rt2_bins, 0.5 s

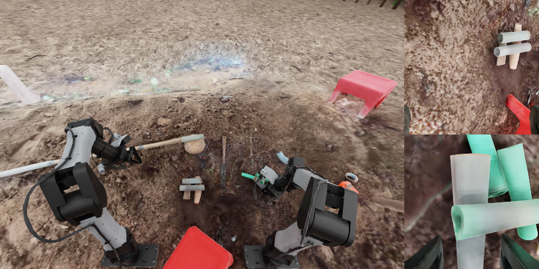R 274 -313 44, 27 28 -92, 76 -65 3, 49. L 298 302 201, 7 -50 -86, -3 -86 50, 96. Camera -90 8 835, 66 -1 -75, 1 -100 2

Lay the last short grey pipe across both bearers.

0 128 128 126 129 130 128 127 128 128 128 128 128 128 6
